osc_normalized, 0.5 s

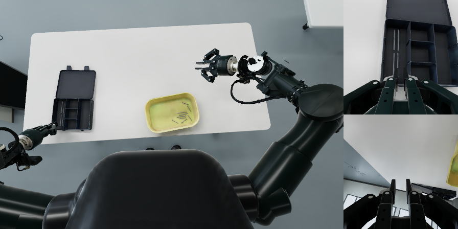R 459 -192 170, 35 63 -69, -94 24 -25, 20. L 273 487 71, 50 -15 -85, -6 -99 14, 12. Camera 135 -49 935, 16 -1 -99, -8 -100 0

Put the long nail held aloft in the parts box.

[0.000, 0.000, 0.000, 0.000, 0.000, 0.000, 0.56, -0.039, 0.101, 0.261, -0.005, -0.011, -0.004, 0.33]
